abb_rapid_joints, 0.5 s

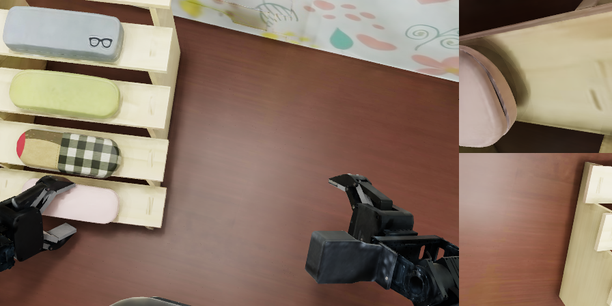R joints 1 -56 44 -145 23 44 43, 295 -93 207, 33 52 -79, 90 7 42, 80. L joints 47 20 21 -103 133 36 29, 217 303 66, 60 -43 -67, 77 10 63, 81. Camera 163 16 932, 23 6 -97, 26 -96 0
T_ROB_R: MoveAbsJ [0.9,-56.1,43.8,-145.3,23.1,44.4,42.7], vmax, fine, tool0;
T_ROB_R: g_MoveTo 79.8;
T_ROB_L: MoveAbsJ [47.0,19.6,21.5,-103.1,133.0,36.0,29.3], vmax, fine, tool0;
T_ROB_L: g_MoveTo 80.8;

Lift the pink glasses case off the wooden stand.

T_ROB_R: g_MoveTo 79.9;
T_ROB_L: MoveAbsJ [49.9,21.5,20.5,-106.1,135.8,32.2,32.1], vmax, fine, tool0;
T_ROB_L: g_MoveTo 80.1;
